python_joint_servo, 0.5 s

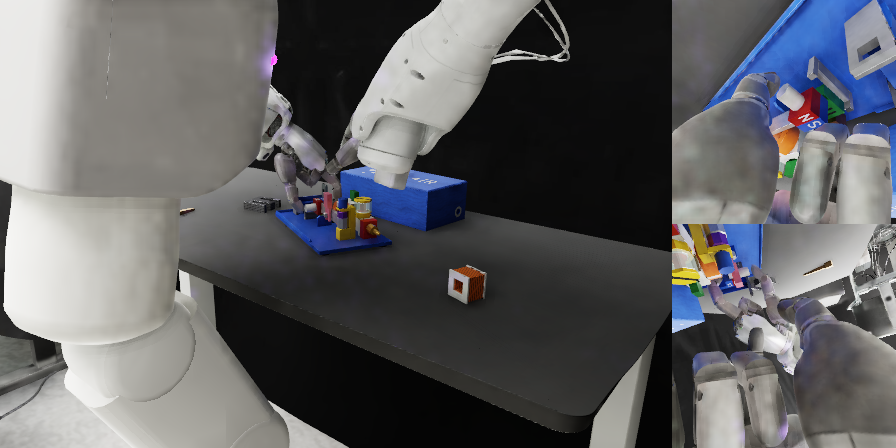R joints 95 -64 -50 118 -105 -43 -9, 308 -88 156, 10 65 -76, -92 -24 -32, 28, tips -42 -81 195, -39 -115 195, -19 -80 97, 0 -82 92, 20 -87 81. L joints 78 -39 -22 94 -112 5 -15, 389 46 44, -4 -8 -100, 88 -48 1, 52, tips -49 71 199, -46 131 199, -17 78 100, 1 80 93, 21 82 84. Camera -416 -699 347, 73 62 -30, 65 -76 0
right.servo_j([1.661, -1.122, -0.873, 2.068, -1.838, -0.756, -0.162])
right.gripper.move(0.028)
right.move_thumb(-0.042, -0.081, 0.195)
right.move_index(-0.039, -0.115, 0.195)
right.move_middle(-0.019, -0.080, 0.097)
right.move_ring(0.000, -0.082, 0.092)
right.move_little(0.020, -0.087, 0.081)
left.servo_j([1.361, -0.684, -0.380, 1.644, -1.957, 0.086, -0.270])
left.gripper.move(0.052)
left.move_thumb(-0.049, 0.071, 0.199)
left.move_index(-0.046, 0.131, 0.199)
left.move_middle(-0.017, 0.078, 0.100)
left.move_ring(0.001, 0.080, 0.093)
left.move_little(0.021, 0.082, 0.084)

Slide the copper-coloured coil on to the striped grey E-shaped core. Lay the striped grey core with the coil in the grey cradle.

right.gripper.move(0.029)
right.move_middle(-0.019, -0.080, 0.096)
right.move_little(0.020, -0.088, 0.081)
left.servo_j([1.388, -0.731, -0.366, 1.731, -1.933, 0.127, -0.313])
left.gripper.move(0.054)
left.move_thumb(-0.048, 0.071, 0.199)
